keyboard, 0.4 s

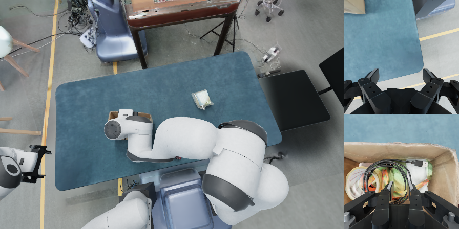R -216 890 214, 1 96 27, 100 0 -5, 27. L -554 735 8, 0 100 -4, -3 -4 -100, 85. Camera 1022, 0 95 31, 100 0 0

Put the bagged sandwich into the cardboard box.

R> d6 r82 w3 k1 q1 z5
